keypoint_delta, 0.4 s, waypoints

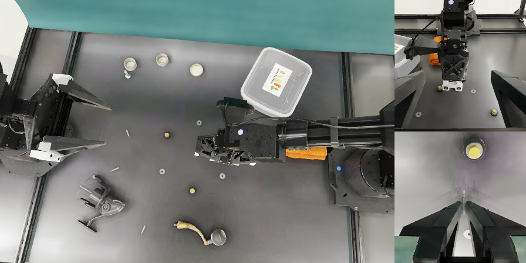R 65 695 118, -3 100 1, 99 3 -17, 3. L -182 437 134, 99 11 -10, -10 -1 -99, 61. Camera 722, -1 96 26, 100 1 0

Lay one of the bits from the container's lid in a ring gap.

R503513497512500498503499500 L500500500500499500500499500
